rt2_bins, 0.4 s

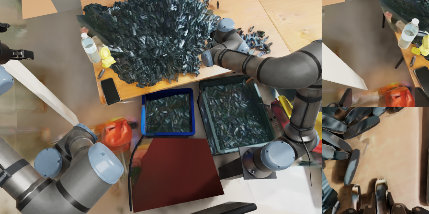R 601 -318 613, 0 0 -100, -11 -99 0, 17. L 373 542 1021, 48 1 -88, 1 -100 -1, 88. Camera -142 19 1722, 38 -1 -92, -3 -100 0

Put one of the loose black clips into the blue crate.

0 128 128 156 128 128 128 255 128 128 128 128 128 128 0
